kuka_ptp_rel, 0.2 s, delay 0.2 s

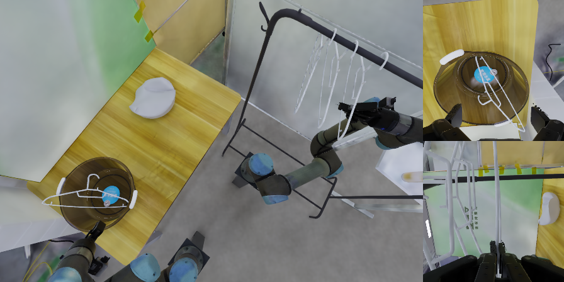R joints 150 -196 96 -82 -132 272, -95 -566 543, 95 31 0, -1 3 -100, 4. L joints 71 -126 113 -103 -83 -15, 375 357 402, 44 -1 -90, 2 100 0, 88. Camera 85 -6 1239, 17 -23 -96, -80 -61 0

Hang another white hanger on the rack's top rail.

R: PTP_REL {A1 0.01, A2 0.01, A3 -0.05, A4 0.03, A5 -0.01, A6 0.00}
R: GRIP(27.6)
